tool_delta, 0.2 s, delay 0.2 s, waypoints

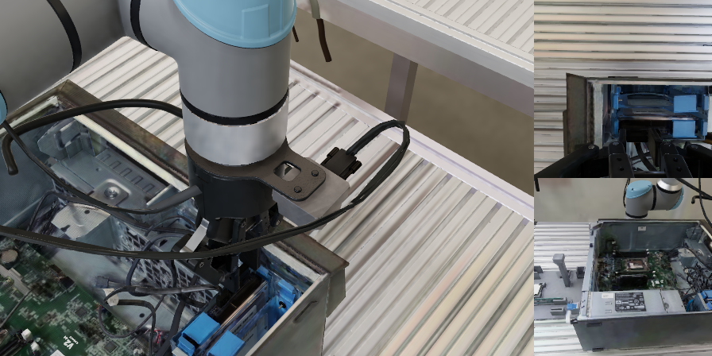R -26 536 377, -2 100 1, -64 -1 -77, 24. Camera 729, 0 74 67, 100 0 0

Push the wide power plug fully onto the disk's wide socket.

R500501508501499499476
